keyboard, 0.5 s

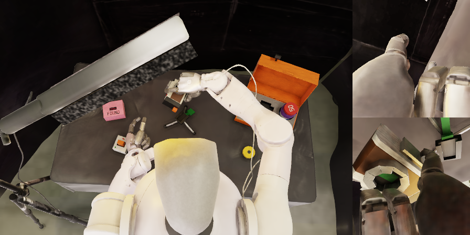R 5 1133 527, -31 95 12, 89 33 -32, 78, tips -49 -60 200, -48 -154 197, -18 -80 97, 2 -80 89, 20 -86 80. L -153 1155 410, 48 -7 88, -46 83 31, 61, tips -48 68 199, -45 142 199, -16 78 99, 5 79 94, 23 83 83. Camera 1272, -1 94 34, 100 1 0

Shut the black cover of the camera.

R> d131 r7 s7 k10 e17 l11 x12 L> r19 s6 z33 thumb -7 -15 -2 index -9 21 -4
